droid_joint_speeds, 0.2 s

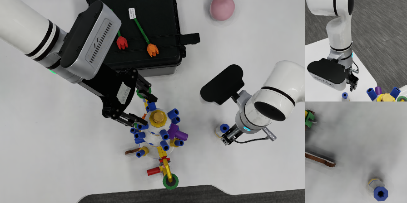R joints 52 92 -147 -71 68 66 17, 321 -175 87, 1 0 -100, 60 -80 0, 40. L joints -73 -77 133 49 -131 -87 92, 325 36 345, -30 -64 -71, -91 42 1, 40. Camera 160 27 977, 27 -1 -96, -5 -100 0

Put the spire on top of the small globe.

[0.07, 0.34, -0.02, 0.65, 0.02, -0.18, -0.29, 0.34, 0.00, 0.00, 0.00, 0.00, 0.00, 0.00, 0.00, 0.33]
